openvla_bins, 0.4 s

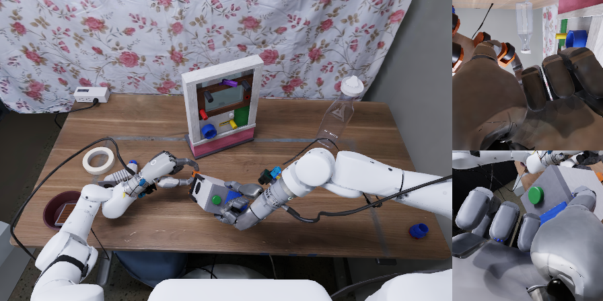R -13 128 792, -81 -27 51, 33 -94 2, 69, tips -48 -130 235, -47 -217 236, -13 -144 135, 8 -147 132, 29 -154 129. L -100 77 962, 85 19 50, 24 -97 -4, 16, tips -57 152 223, -57 177 223, -25 147 126, -5 153 128, 13 161 121. Camera 968, 2 -59 -81

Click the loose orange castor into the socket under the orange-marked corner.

128 128 128 128 128 128 73 128 128 128 128 128 128 128 128 128 128 128 128 128 128 128 130 130 123 128 131 131 0 128 128 128 128 128 128 128 128 128 128 128 128 128 128 128
